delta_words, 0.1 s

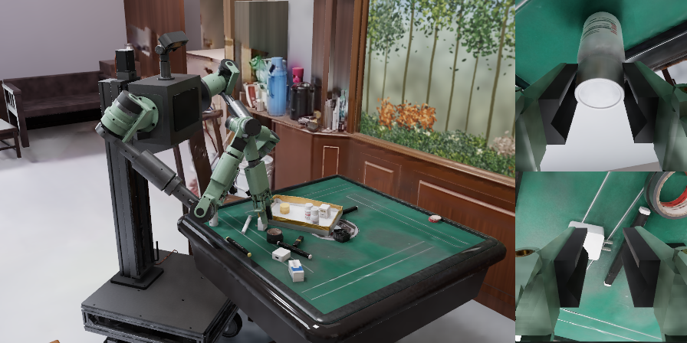R 32 738 1555, 23 97 -11, 43 0 90, 23. L -171 792 1755, -41 91 -3, 7 -1 -100, 28. Camera 866, 0 34 94, 100 0 0

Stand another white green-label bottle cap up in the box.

R right 0 open 2 L tipaway 0 close 6
